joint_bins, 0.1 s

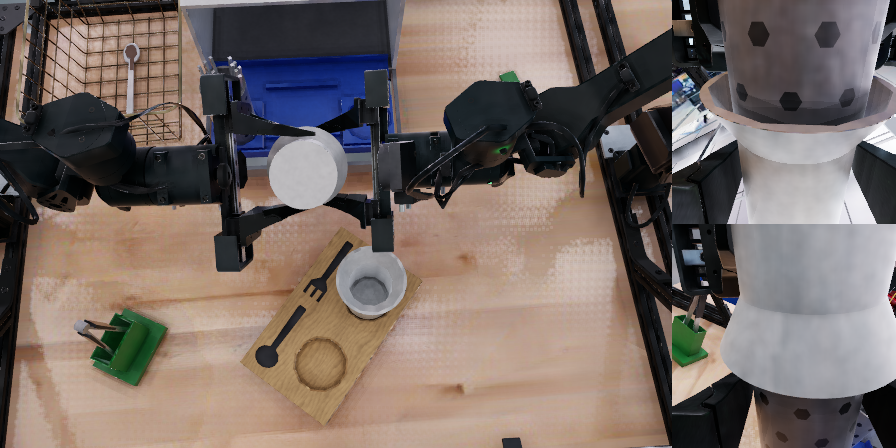R joints 13 89 43 39 17 -27, -51 1 238, 8 99 -11, 87 -2 49, 58. L joints -12 88 43 52 -8 -150, -85 4 299, -9 -99 11, 87 -2 49, 58. Camera -312 -15 791, 33 -1 -94, -7 -100 -1

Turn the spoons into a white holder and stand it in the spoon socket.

127 127 128 129 130 98 141 127 127 129 123 130 156 140
